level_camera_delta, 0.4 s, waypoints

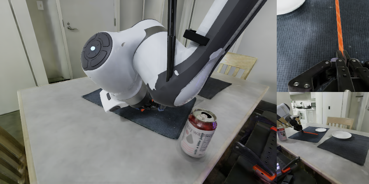R 50 286 436, 34 70 63, 88 0 -48, 5. Camera 310, 3 46 89, 100 -6 0

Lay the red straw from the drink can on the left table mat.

R498501498500500501495
